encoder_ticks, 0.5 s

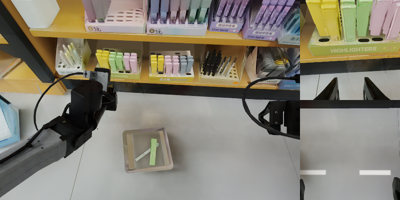R joints -13 76 97 -83 -7 -12, 275 -317 309, 49 2 -87, 2 -100 -1, 98. L joints -24 84 49 8 -20 -9, 421 153 184, 90 -2 -43, -3 -100 -2, 29. Camera 74 -18 678, 53 4 -85, 7 -100 0
1901,2915,3156,1104,1968,1909,98,1776,3006,2606,2139,1815,1948,29

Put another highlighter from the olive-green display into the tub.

1901,2915,3156,1104,1968,1909,98,1814,3108,2688,2254,1855,1985,28
